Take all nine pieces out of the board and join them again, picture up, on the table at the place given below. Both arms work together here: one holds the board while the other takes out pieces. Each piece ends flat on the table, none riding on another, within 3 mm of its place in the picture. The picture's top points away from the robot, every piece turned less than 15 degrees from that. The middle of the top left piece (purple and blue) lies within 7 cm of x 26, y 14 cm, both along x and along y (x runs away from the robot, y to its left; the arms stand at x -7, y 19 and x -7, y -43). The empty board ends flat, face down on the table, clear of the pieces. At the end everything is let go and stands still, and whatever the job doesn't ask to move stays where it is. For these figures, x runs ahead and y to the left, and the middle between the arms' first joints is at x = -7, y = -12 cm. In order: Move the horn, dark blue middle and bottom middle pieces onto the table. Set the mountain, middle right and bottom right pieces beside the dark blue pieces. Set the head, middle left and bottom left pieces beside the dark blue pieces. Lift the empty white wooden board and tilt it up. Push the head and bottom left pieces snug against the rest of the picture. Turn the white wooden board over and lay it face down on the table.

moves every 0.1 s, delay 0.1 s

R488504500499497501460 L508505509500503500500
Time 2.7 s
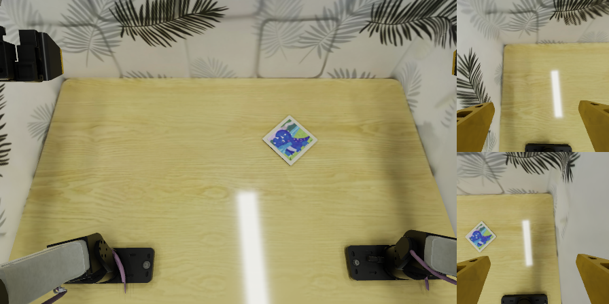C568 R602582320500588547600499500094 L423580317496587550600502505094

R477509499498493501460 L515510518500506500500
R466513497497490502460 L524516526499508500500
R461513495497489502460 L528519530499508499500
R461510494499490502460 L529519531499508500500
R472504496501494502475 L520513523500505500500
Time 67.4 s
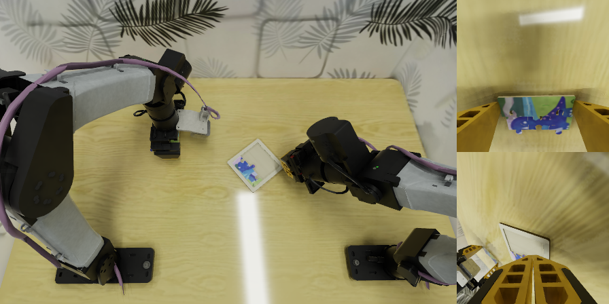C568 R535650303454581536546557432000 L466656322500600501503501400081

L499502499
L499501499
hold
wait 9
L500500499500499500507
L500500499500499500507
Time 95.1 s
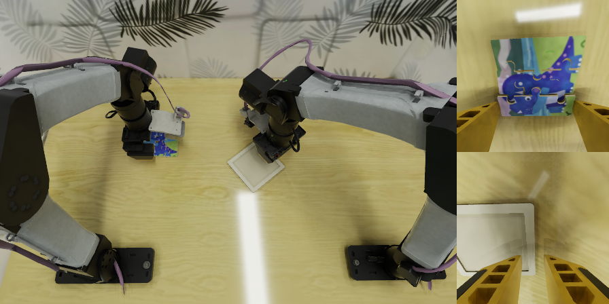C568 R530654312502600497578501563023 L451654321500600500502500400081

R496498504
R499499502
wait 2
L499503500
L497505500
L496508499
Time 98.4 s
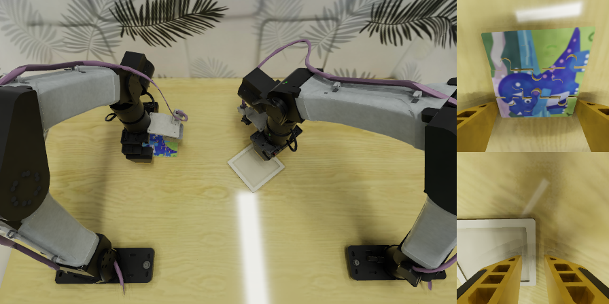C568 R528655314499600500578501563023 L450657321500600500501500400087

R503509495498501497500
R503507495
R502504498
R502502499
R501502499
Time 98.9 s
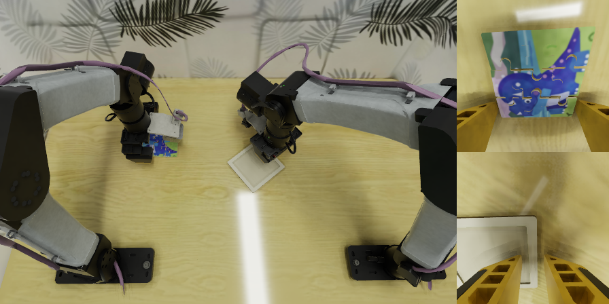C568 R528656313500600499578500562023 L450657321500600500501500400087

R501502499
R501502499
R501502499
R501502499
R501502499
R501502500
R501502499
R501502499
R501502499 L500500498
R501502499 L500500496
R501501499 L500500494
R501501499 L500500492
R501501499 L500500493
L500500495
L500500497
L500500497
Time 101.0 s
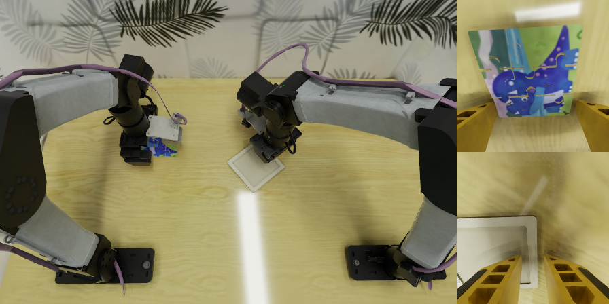C568 R528657313501600499578500562023 L450657319500600500501500400088

hold
L500500501501499500506
L500499501501499500506
L500498502
L500497503502499500500
L500494504503500499500
L501491505504500499500
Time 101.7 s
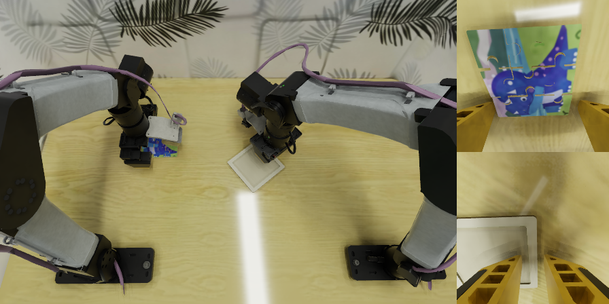C568 R528657313501600499578500562023 L450657319500600500501500400093

L501488506505500499500
L502487506506500499500
L501491505504500499500
L501495503
L500499502
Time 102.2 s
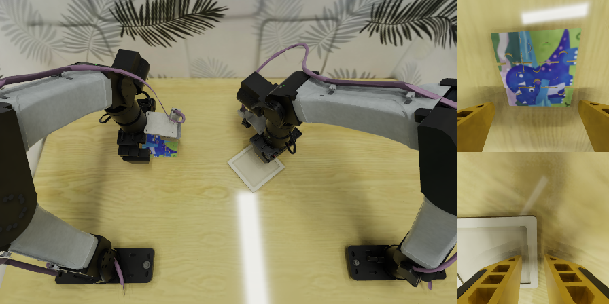C568 R528657313501600499578500562023 L450653320501600506501506400093

hold
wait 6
L493501500499499501460
L487501499497499501460
L487501499497499501479
L486502498496499501500
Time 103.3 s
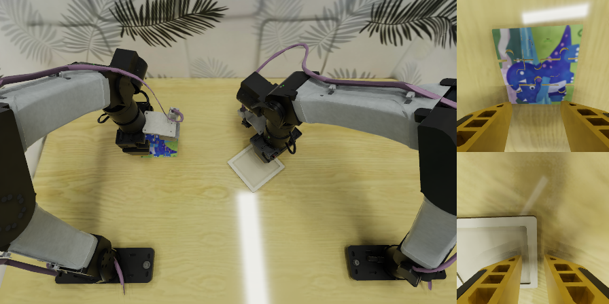C568 R528657313501600499578500562023 L448652320501600506502506400054

L488502497495500501500
L488502497495500501500
L488503497495500501500
L492504496495501501500
L495505496496501501500
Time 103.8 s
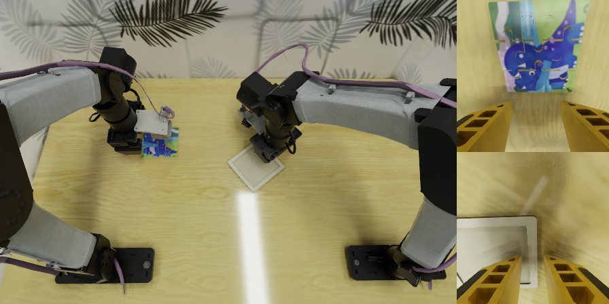C568 R528657313501600499578500562023 L444652320501600504504504400053

L497507497496501501500
L497508498497501501500
L497509497497501501500
L497508498
L497508498
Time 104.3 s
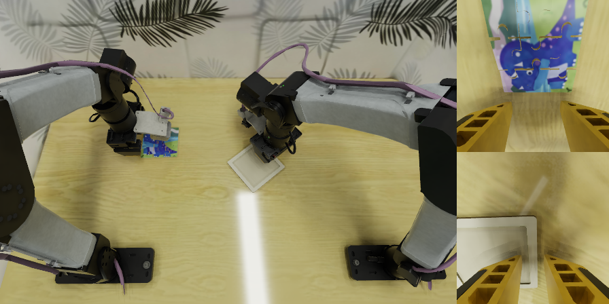C568 R528657313501600499578500562023 L444653320501600502504502400053

L497508497
L497508497
L497508496497500501500
L497508496497500501500
L497506496
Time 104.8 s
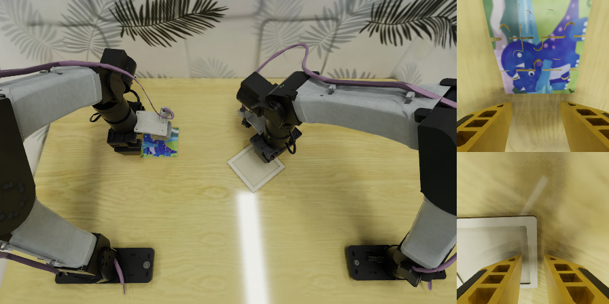C568 R528657313501600499578500562023 L444654320501600502503502400053

L498504497
L498502498
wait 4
L499501500
L499502500
L500504500
L500504500
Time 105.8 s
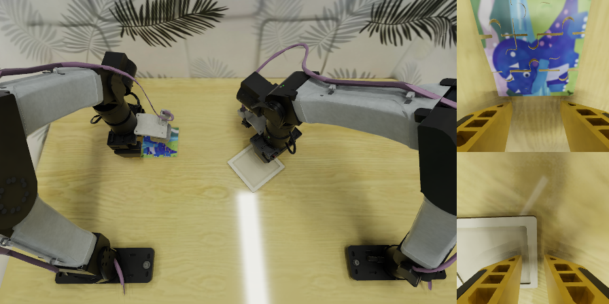C568 R528657313501600499578500562023 L443656319500600500503500400053

L500504501
L500503501
L500502501
hold
hold
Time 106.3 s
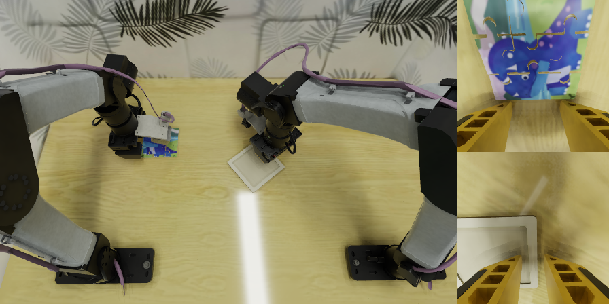C568 R528657313501600499578500562023 L443657319500600500503500400053

hold
L501500501
L503500501
L505500501
L506500501
L506500501
L508500501
L508500501
L508500501
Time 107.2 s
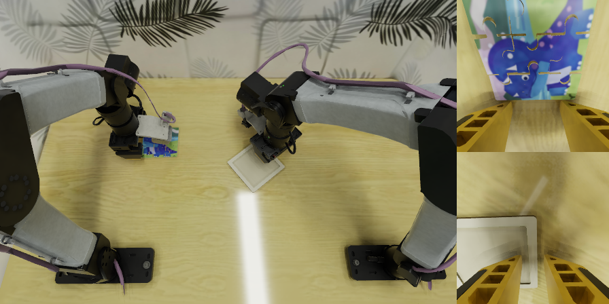C568 R528657313501600499578500562023 L443657319498600500504500400053

L507500501
L507500501
L507500501
L506500501
L504500501
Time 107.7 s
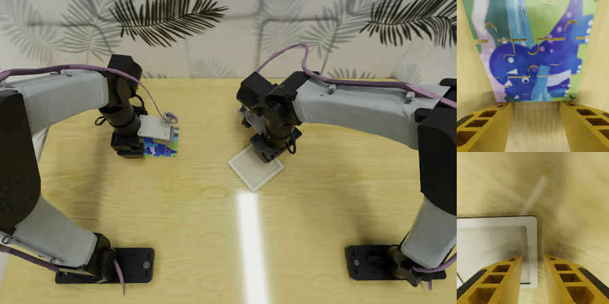C568 R528657313501600499578500562023 L444657319498600501503501400053

L503500501
L502500501
L502500501
hold
hold
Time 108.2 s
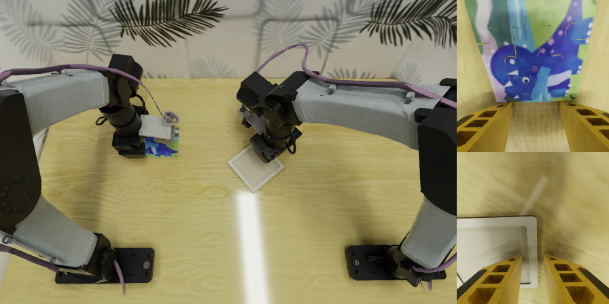C568 R528657313501600499578500562023 L445657319499600501504501400053

hold
hold
hold
hold
R501501500500500500484 L497498500
R501501500500500500484 L495497501501501500500
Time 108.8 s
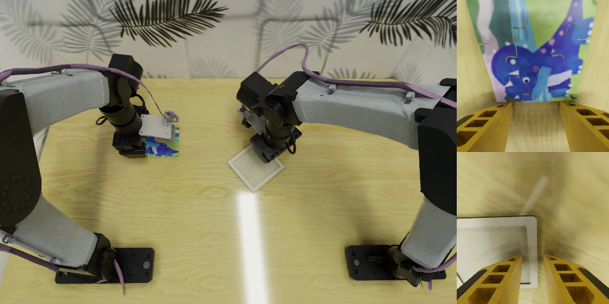C568 R528657313500600499578500562020 L445657319500600501504501400053

R503501502500500499492 L496494502502501500500
R502502500 L497491503503501500500
R502501500 L497487505505500500500
R501501501 L497483506506500500500
R501501501 L497482506507500500500
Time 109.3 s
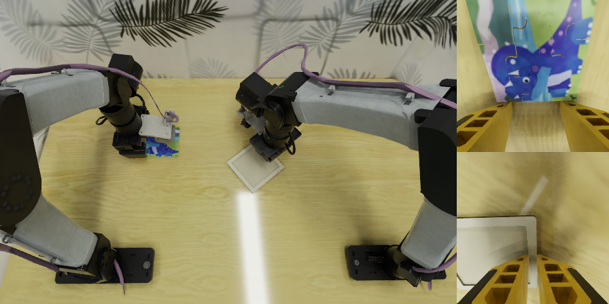C568 R528656313501600500578499563008 L446657319501600501504501400053

R501501501 L496480507508500500500
R501501501 L496479507508500500500
R501501501 L495479507508500501500
R501501501 L495480506508500501500
R501501500 L494481506507500501500
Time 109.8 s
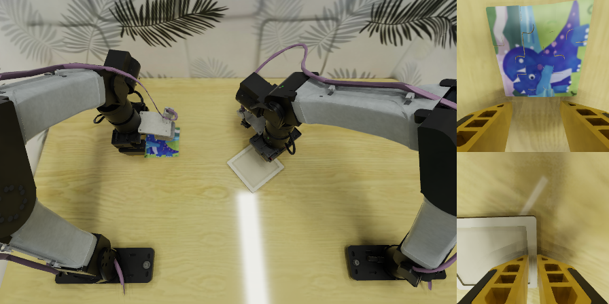C568 R528656313501600500578499563008 L446654321502600505503505400053

R501501501 L494484505506500501500
R501501501 L494487504505500501500
R501501501 L494488503505500502500
L494488503505500502500
R501501501 L494488503505500502500
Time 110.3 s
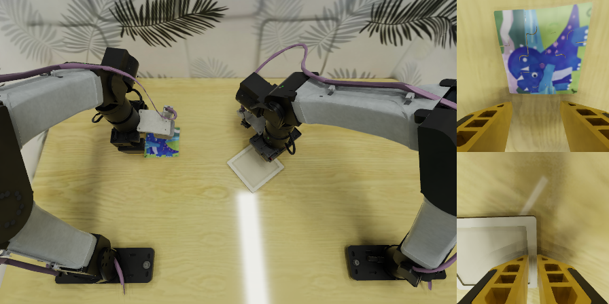C568 R528656313501600500578499563008 L446652321503600507503507400053

L494490502504500502500
R501501501 L495495501
R501501501 L496500499
L497502498
R501501501 L497502498
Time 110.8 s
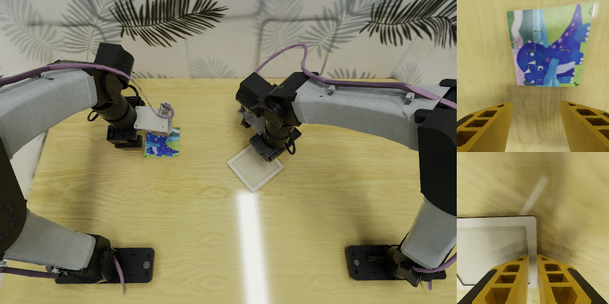C568 R528656313501600500578499563008 L445649323503599512503512401053

R501501501 L498502498
R501501501 L499501498
hold
hold
hold
R500496502500500502500 L502488500500500500513
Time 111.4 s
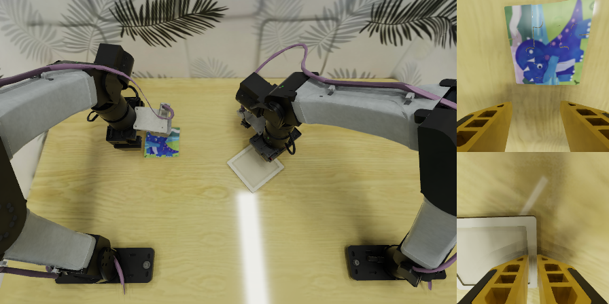C568 R528656313501600500578499563008 L445649322501599512503511401053

R498491503502500503500 L503476501500501500512
R497485504503500504500 L516468504506506499506
R496479505504500506500 L529464509512511498500
R496478505505500506500 L529472507511511498500
R497476506501500508500 L534477506512513497500
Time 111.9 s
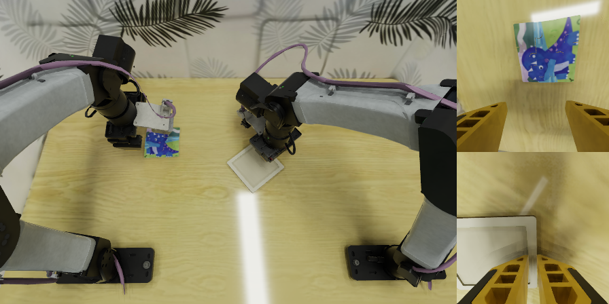C568 R528656313501600500578499563008 L449642322503599516497517401065

R498474507497500510500 L536480507513514497500
R497474507497499510500 L531483508512512497500
R498470508493498513500 L535483506513513496500
R498466510489498516500 L537484505514514496500
R496466510491498516500 L532487504512512496500
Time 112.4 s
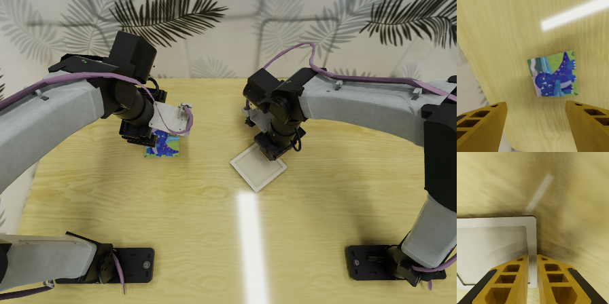C568 R530655313496600493578507562008 L461636322509596527481529406065

R495467509489497518500 L537483503514513495500
R496470505487496519500 L539481502515514494500
R494471504488496518500 L534484502513512494500
R495470506489498520500 L538481499514513494500
R495468506489499521500 L540481498514514493500
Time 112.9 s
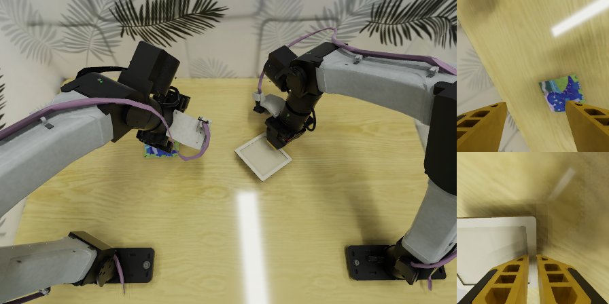C568 R532651316482596478576527559008 L473631320518591537467541415065

R494469506490499520500 L536482498513512493500
R495469508490500521500 L538480495513513492500
R495468508490500523500 L540479494513514491500
R495468508492501521500 L537480493512513492500
R495468508494501520500 L539479490513514491500
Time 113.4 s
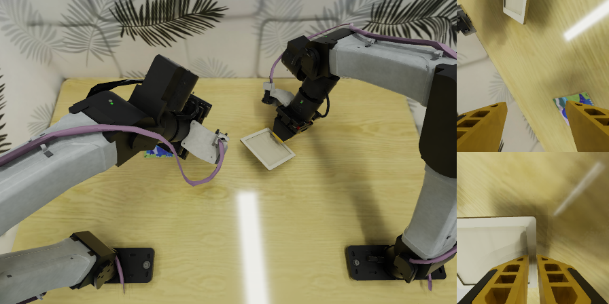C568 R534649318466587464571548551008 L486627316531585544455553428065

R494468508495501519500 L540478488513514490500
R493469508496501517500 L538479488512513490500
R493472507498501514500 L540478488512513489500
R493474505500500511500 L542479487512514489500
R493475504502500509500 L540481487511513489500
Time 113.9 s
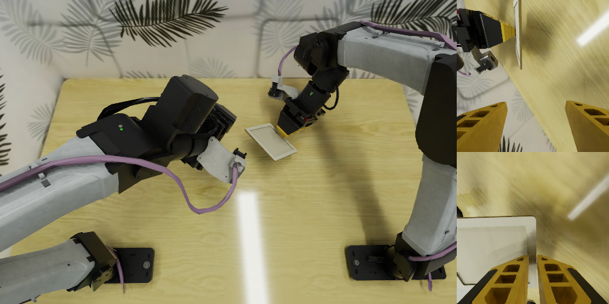C568 R535647320456580458566560545008 L498623309545577546448564443065

R493476505502500508500 L542488495510511490500
R493476506502501508500 L540494503509508490500
R494478505502501507500 L540499508508506491500
R497484503502501505500 L536503508506505493500
R499488501502500503500 L528499507505504494500
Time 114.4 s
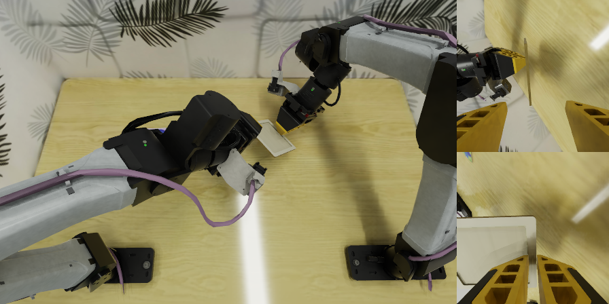C568 R533643321451577458562564545008 L510623306555571545446571455065

R499490501 L523497508505502494500
R500492502 L520497509504501494500
R500495502 L519499509504501495500
R500499502 L518500508503501495500
L517499508503501495500
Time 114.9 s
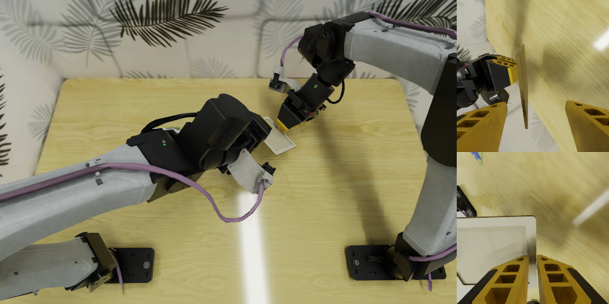C568 R533640321450576459561565546008 L515626308556569545446572457065

L517498507503501495500
L517499507503501496500
L516498506503501496500
L514496505503501496500
L513493505503501495500
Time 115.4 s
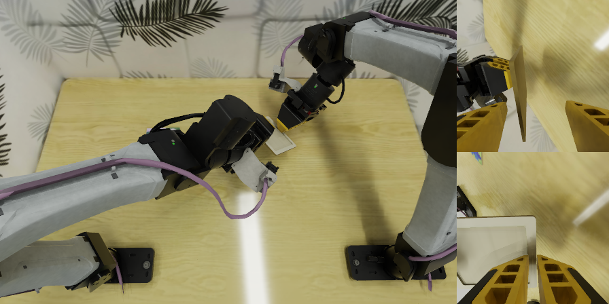C568 R533640321450576459561565546008 L516629309556569545446572457065

L513492504503501495500
L512492504503501495500
L512493504502501496500
L510494503502501497500
L508494502501501497500
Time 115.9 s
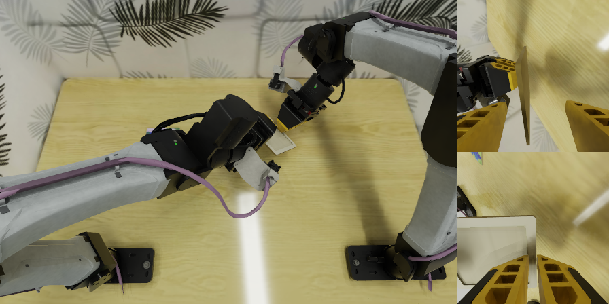C568 R533640321450576459561565546008 L518628310558568546447574458065

L506493502501501497500
L504493502
L503496500
hold
hold
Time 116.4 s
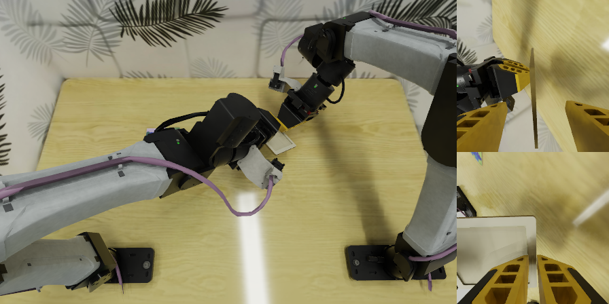C568 R533640321449576460560565546008 L520627311560565547448576460065

L500501499499500500460
L499501499500500500460
L499501499500500500460
L499501499500500500474
L499501500500500500486
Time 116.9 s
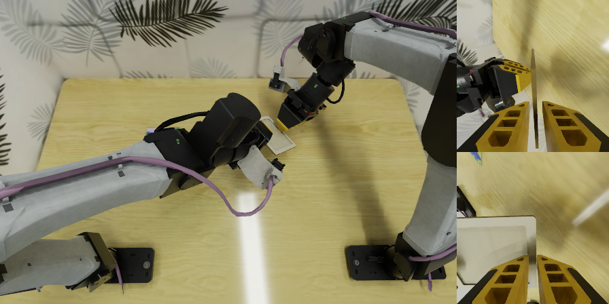C568 R533640321450576460561565546008 L520627310560565546449576460009

hold
hold
hold
hold
hold
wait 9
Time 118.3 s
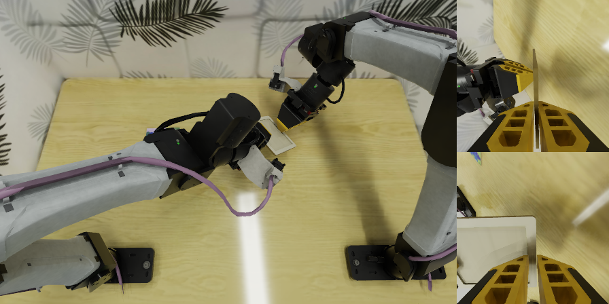C568 R533640321450576460561564546008 L520627311560565546449576460003

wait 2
R504494502500500500525
R508489505500500500525
R515482510499500500514
R520479513
R524479509503499495500 L500498501490488493497
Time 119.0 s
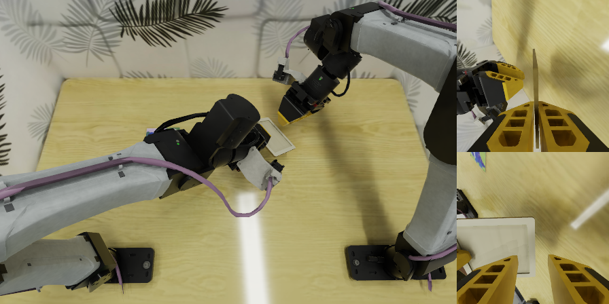C568 R535636325448577463561564547032 L520627310560566546448576460003

R526480504507498490500 L500498501480478485497
R521484497511499486500 L500498501467465476497
R516479497516499485500 L501497502459455469497
R512478498520502485500 L501496502454449464497
R508484499521504485500 L502495502451446462497
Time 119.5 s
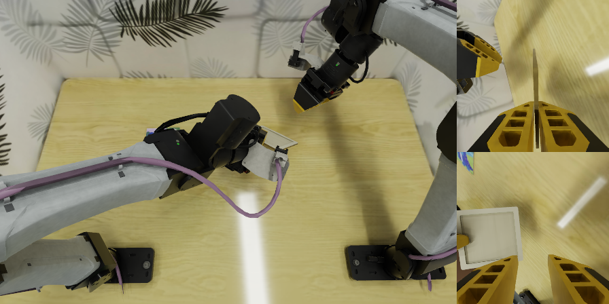C568 R543630329457586473569551552032 L519628310559567545481566427003

R507491503521507485500 L502495503450444461497
R507494508522509486500 L502495503449444460497
R507493512523510487500 L502495503449443460497
R506491514524511489500 L502495503449443460497
R505488516525513490500 L502495503448443460497
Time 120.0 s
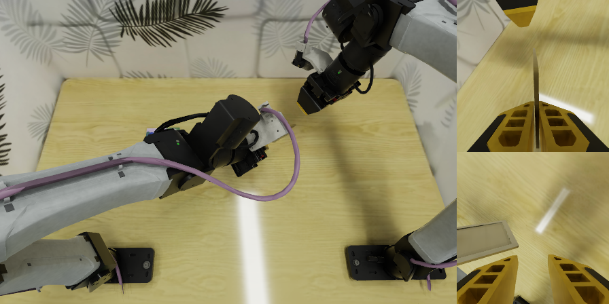C568 R546627328473596496579525556032 L519629309559567545555507417003

R505488516525514492500 L502495504448443460497
R504488515522513494500 L502495504449443460497
R504489515520512496500 L502494504449443460497
R502490513515509498500 L502494504449443460497
R500492509511506499500 L502494504449443460497
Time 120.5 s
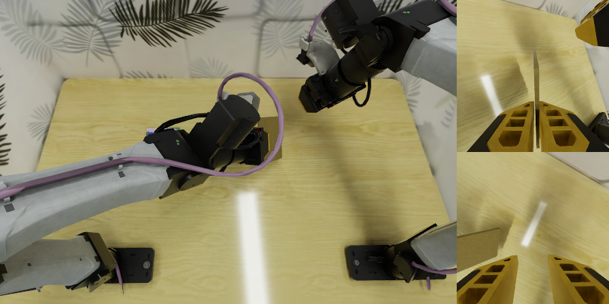C568 R548624331483596520587505549032 L519629308559568544579441485003

R499493507508503500500 L502507504464458471497
R498494504506502500500 L501517505478473482497
R498494502505501501500 L501519505490485490497
R498494502505501501500 L501521506495491495497
R498495501504500501500 L503516506499494496497
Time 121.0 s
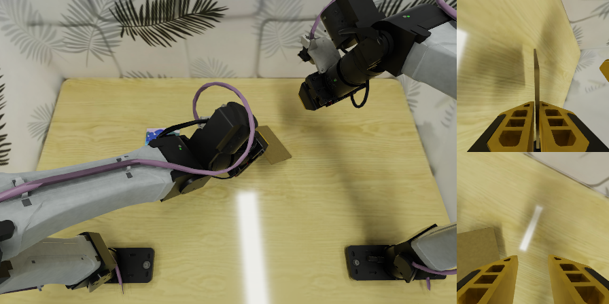C568 R548624332485595526589502546032 L519634308559569542557428539003

R499496502503500500500 L504513507501496496497
R499498501 L503511506502497497497
L503509507502497498497
L503504507502498498497
L503504506502498498497
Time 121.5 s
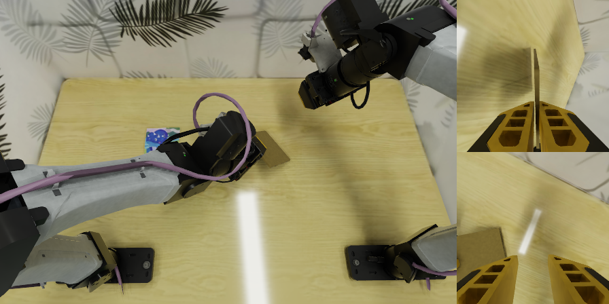C568 R548622333485594529589500546032 L519640308559568543554427542003

L501507505502498499497
L501510504
L500511505
L501507505
L501504505
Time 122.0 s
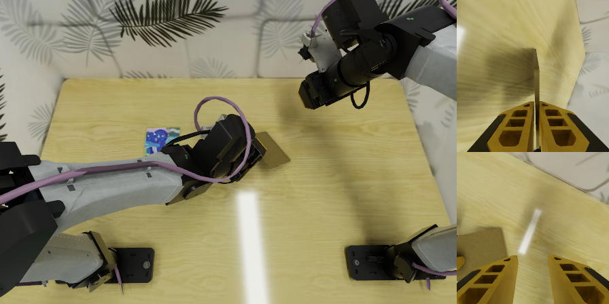C568 R548622333485594529589500546032 L520642308560567543553426541003

L500503504
L499503504
L499503504
L499503504
L499503503
